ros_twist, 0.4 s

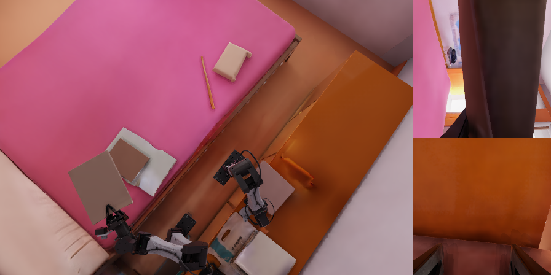R -233 -161 350, -11 -14 -98, 99 -9 -10, 55. L 326 274 653, 94 -32 4, -4 2 100, 21. Camera 56 -87 1728, 12 -15 -98, -79 -62 0

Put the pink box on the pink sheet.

right_twist: {linear: {x: -0.017, y: -0.125, z: -0.002}, angular: {x: -0.05, y: -0.08, z: 0.07}}
right_gripper: {position: 0.054}
left_twist: {linear: {x: 0.000, y: 0.000, z: 0.000}, angular: {x: 0.00, y: 0.00, z: 0.00}}
left_gripper: {position: 0.000}
